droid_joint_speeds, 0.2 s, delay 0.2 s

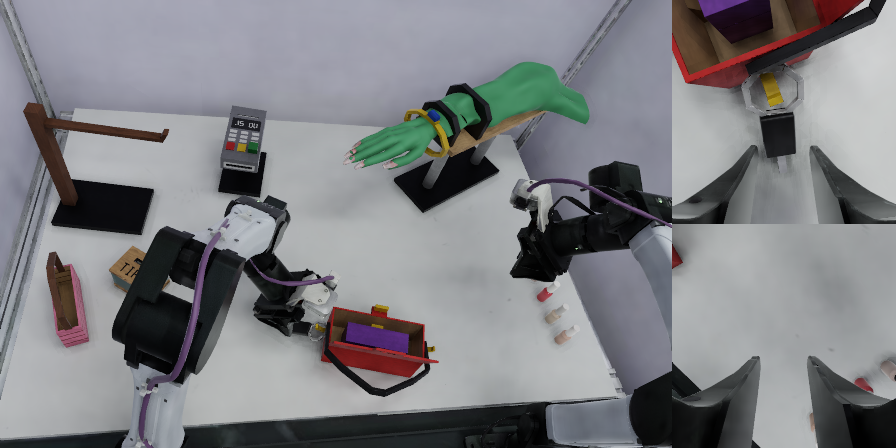R joints -11 79 77 -71 -29 -56, 275 -298 193, 35 44 -83, 77 -64 -1, 35. L joints -26 110 72 -60 48 100, 238 80 45, -41 -61 -68, -83 56 0, 39. Camera -118 200 859, 56 -21 -80, -11 -98 18

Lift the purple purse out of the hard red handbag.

[0.00, 0.00, 0.00, 0.00, 0.00, 0.00, 0.60, 0.00, -0.20, 0.29, -0.35, -0.05, -0.19, 0.54]
